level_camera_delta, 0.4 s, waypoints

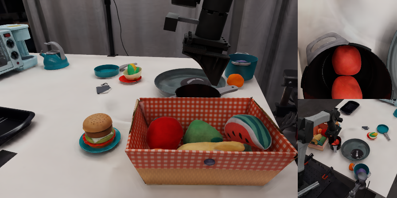R 153 189 449, -19 98 4, 17 -1 99, 53. Camera 318, -2 48 88, 100 5 0

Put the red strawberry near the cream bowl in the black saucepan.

R524468491502504520499
